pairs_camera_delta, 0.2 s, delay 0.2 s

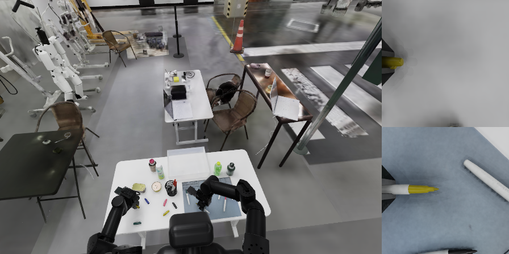R 90 589 1272, 3 71 70, 61 -57 55, 11. L -403 579 1291, 1 71 70, 43 -64 64, 14. Camera 1349, -2 -70 -71

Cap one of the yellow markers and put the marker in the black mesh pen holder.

R: position x=-5 y=-39 z=-34 rotation rx=+3.6 ry=-3.5 rz=+7.7 grip=-11 | L: position x=+6 y=-45 z=-42 rotation rx=+4.9 ry=+11.4 rz=+2.3 grip=-14
